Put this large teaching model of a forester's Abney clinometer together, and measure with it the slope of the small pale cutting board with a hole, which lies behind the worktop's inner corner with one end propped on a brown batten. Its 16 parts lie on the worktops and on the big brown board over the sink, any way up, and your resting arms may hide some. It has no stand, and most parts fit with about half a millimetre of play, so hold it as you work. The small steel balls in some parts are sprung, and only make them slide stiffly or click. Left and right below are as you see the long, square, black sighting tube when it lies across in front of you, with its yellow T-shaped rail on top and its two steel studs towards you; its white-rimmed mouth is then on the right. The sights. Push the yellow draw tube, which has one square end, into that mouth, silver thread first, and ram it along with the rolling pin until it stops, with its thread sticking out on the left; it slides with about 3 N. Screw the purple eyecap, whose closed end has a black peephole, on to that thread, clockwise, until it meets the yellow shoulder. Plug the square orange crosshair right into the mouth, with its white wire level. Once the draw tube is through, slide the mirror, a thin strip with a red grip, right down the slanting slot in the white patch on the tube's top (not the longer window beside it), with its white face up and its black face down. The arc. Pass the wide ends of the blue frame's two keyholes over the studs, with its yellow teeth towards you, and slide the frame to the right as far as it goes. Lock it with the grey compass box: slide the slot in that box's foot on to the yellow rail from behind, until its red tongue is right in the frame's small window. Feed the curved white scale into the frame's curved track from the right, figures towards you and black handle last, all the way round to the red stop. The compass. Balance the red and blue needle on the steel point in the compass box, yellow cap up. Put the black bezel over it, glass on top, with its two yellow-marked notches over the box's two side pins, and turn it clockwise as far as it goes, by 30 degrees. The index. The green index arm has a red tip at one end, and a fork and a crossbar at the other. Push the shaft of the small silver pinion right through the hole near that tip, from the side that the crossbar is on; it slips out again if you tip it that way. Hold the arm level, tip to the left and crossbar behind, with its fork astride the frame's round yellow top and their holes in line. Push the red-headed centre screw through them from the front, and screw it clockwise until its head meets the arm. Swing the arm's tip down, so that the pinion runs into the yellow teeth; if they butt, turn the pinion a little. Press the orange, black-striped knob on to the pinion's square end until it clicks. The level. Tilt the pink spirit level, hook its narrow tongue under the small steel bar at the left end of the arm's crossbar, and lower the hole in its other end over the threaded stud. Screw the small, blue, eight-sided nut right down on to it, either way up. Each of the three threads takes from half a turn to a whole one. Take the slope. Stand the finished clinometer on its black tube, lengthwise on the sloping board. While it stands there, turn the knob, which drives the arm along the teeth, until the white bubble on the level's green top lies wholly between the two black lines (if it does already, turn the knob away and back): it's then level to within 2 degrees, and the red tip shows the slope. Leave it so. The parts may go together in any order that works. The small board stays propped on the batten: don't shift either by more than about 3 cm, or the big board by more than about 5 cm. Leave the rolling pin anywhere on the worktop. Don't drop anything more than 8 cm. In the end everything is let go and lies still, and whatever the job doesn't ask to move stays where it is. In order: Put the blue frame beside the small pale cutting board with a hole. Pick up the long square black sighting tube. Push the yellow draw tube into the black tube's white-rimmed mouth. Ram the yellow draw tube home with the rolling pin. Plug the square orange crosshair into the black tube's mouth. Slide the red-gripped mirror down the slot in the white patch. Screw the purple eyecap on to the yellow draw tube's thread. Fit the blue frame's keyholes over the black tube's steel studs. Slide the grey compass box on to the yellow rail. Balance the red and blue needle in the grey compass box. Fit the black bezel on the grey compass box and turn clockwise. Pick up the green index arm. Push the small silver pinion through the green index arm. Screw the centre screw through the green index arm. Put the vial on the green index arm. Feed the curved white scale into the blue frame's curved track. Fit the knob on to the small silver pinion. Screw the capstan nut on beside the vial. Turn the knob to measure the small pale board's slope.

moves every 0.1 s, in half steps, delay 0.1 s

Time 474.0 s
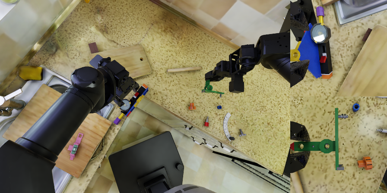C576 R612683311496600495401496514021e647586254 L505671282522597490567493574065e458577217

R472490495502500504490 L518492498497494493494
R470490494 L520492499497494493494e492512497
R480492498 L513496499498496496494e491514496
R480492498501500503490 L515496496499498494494
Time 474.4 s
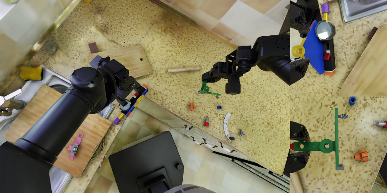C576 R606682310494600496401495514021e648586253 L508669281526596489563492577059e457578217

R476492496 L518496495499496494494
R468492493501502503490 L519494494497494493494
R468494493 L520494492497496493494
R471494492502502504490 L519494494498496492494
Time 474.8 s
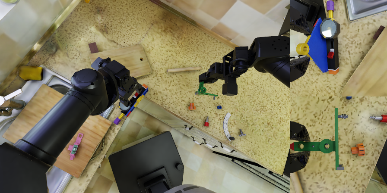C576 R602682308493600496401494515021e648585253 L511669280530595488561490579052e456579216

R470494491 L521496495497496491494
R471494490 L518496495496494492494
R480494494 L511498498498496496494
R480494494499500502490 L512496496498498496494
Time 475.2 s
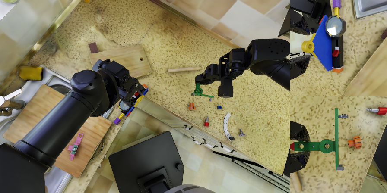C576 R596682306492600496402492516021e648585252 L514668279535593488558489581045e455580216

R476496493501502503490 L515496493497496493494
R470496491 L518496491497496493494
R469496488501500503490 L517498490497496493494
R471494490 L518496491497496493494
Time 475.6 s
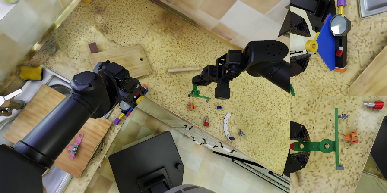C576 R592681304491599496402491516021e648585252 L517667278539591487555488583038e454580215

R469494488501502503490 L516498491497494493494
R469496488 L517496493496496492494e492514494
R480496494 L512498494496498495500e495514497
R480496494 L512498494498496496500
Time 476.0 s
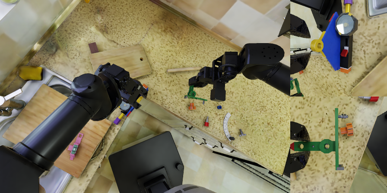C576 R587681302490599496402490517021e648586253 L520666276543589486552488584032e453581214

R474494492499502502490 L512498494498496496500
R470494487 L516496491497496493500
R472494488501502503490 L516496491496496492500
R470496487 L515498489496496492500
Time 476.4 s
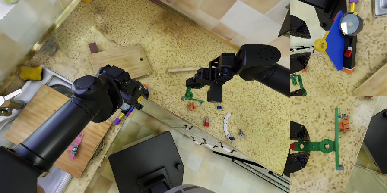C576 R582681300489599496402490518021e647586253 L522666275546587486549488586030e452582214

R470494487 L517498490497496493500
R469494488501500503490 L516498491497494493500
R478494492 L510498492496496495500
R480496491 L509498494496498495500
